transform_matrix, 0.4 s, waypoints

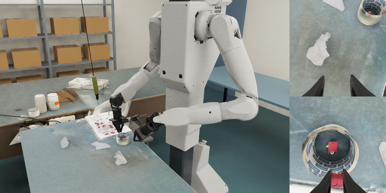R 274 -318 80, 0 15 -99, 99 -15 -2, 16. L 360 -59 160, 6 -66 -75, -100 -9 -1, 34. Base. Head -55 55. Camera 1243 872 882, -67 -66 -34, -70 71 0
right matrix: 0.147 0.989 0.005 0.274 0.977 -0.146 0.152 -0.318 0.151 -0.018 -0.988 0.080; gripper: 0.016
left matrix: 0.059 -0.996 0.062 0.360 -0.743 -0.085 -0.664 -0.059 0.667 -0.007 -0.745 0.160; gripper: 0.034
base: 0.000 0.000 0.000
head: -0.960 0.967

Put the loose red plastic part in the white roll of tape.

right matrix: 0.137 0.991 0.007 0.272 0.978 -0.136 0.157 -0.309 0.156 -0.015 -0.988 0.082; gripper: 0.000
left matrix: 0.059 -0.996 0.061 0.360 -0.744 -0.085 -0.663 -0.059 0.666 -0.006 -0.746 0.160
